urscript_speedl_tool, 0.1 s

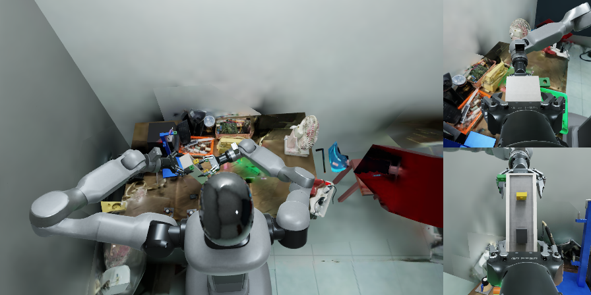R -156 1267 580, -91 8 -40, -40 1 92, 65. L -181 1164 572, 69 65 30, 40 0 -92, 90. Camera 1502, -2 87 49, 100 2 0

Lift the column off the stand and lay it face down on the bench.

speedl(in_tool([0.000, 0.000, 0.000, 0.00, 0.00, 0.00]), a=5) # right
rq_move(195) # right
speedl(in_tool([0.005, 0.005, 0.003, 0.01, -0.02, 0.00]), a=5) # left
rq_move(24) # left
